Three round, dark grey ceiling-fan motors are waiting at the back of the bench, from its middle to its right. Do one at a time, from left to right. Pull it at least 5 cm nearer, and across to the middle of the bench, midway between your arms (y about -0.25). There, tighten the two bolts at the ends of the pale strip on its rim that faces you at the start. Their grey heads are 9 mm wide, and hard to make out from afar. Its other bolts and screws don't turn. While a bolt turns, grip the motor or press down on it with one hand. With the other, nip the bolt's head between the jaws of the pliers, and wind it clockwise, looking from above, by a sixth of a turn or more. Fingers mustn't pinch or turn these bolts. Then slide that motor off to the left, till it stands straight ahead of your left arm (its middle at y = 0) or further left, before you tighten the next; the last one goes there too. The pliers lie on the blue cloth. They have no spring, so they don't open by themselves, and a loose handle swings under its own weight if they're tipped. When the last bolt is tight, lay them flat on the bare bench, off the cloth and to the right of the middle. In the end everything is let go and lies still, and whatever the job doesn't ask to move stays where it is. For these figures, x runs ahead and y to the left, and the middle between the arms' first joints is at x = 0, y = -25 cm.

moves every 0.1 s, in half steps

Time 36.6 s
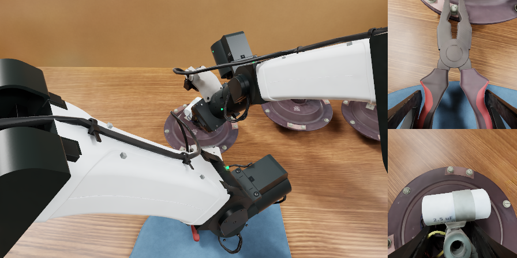C548 R501615361457580543568498573039 L502625317489581558598501519069

L465472498479544495500
R500500500500500500504 L450478503486562500500
L445480509491572503500
L440484516497580506500
R500502500500500500490 L439486523501584507500
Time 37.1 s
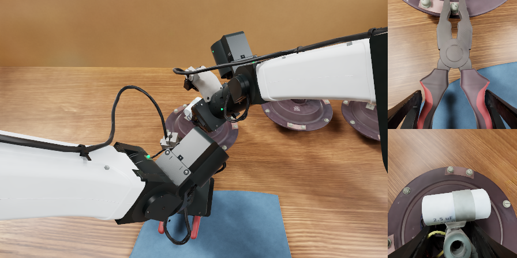C548 R501615361457580543568498573039 L493623317515587548597496478069

R500500500500500500504 L441488531504586507500
L444488537506588506500
L453488543508586503500
R500500500500500500490 L461486546508582500500
L469486546510574499500
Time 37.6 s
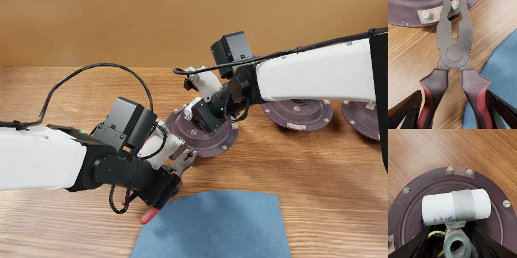C548 R501615362457580543568498573039 L483623323537587532572495431069

R501500499500500500504 L478486546507568499500
L487490538510556496500
L492492532511546492500
R500502500499500499490 L497498523512532489500
R500500500500500500504 L501502513510522485500
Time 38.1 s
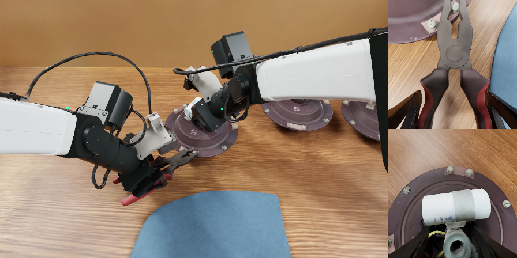C548 R501615361457580543568498573039 L478623328546585524550498413069

L504502507506514486500
L506502500500508489500
R500500500500500500490 L507502499497506491500
L507502499497504491500
R500500500500500500504 L507502499497504491500
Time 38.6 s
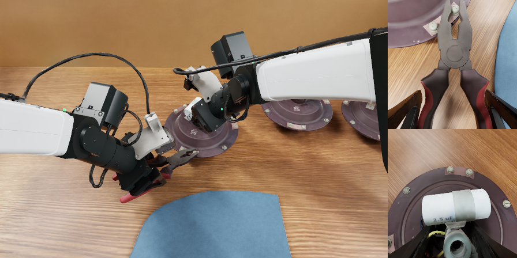C548 R501615361457580543568498573039 L478623329548584525547500412069

L509502497497504491500
L509502497496502493500
R501500499500500500490 L507502496496502493500
L507502496496502493500
R500500500500500500504 L507502496496502496500
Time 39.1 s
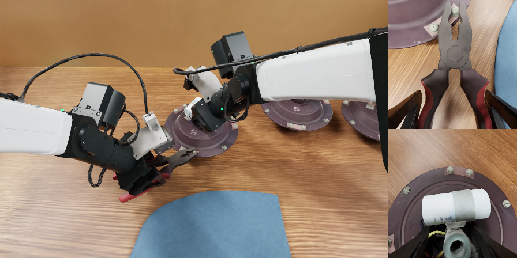C548 R501615361457580543568498573039 L478623329550583525546499411069

L507502496
L507502496
R501502499499500499490 L506506500503500492500
R500502500500500500504 L503510503509500489500
R500500500 L504518501513500479500
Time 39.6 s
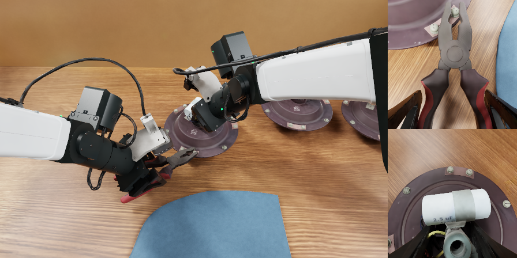C548 R501615362457580543568497573039 L478624330555579528545500411069

L506520500513498473500
R501500499499500499490 L506520497510498473500
L503520492505498476500
R500500500500500500504 L493520487497496489514
L492516486493496498500
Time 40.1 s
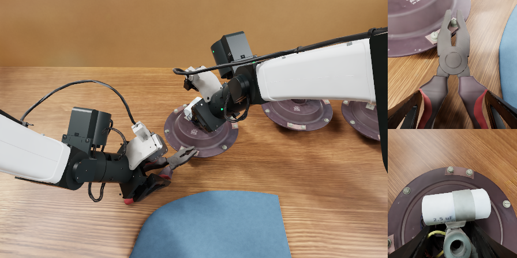C548 R501615362457580543568497573039 L481626331568565534544500410072

L490508490493496507496
R500500500500500500490 L487504493493494513492
L487502496494494511500
R500500500500502500504 L490496507501494510500
L490490513504494510500
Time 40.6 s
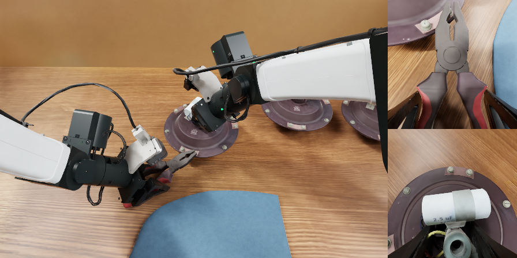C548 R501615362457580543568497573039 L480628328568567530544496410067

L490492513504494510500
R500500500500500500490 L490490513505494509500
R500500500500500500504 L491490514507496507500
L494492511506496506500
L497496508
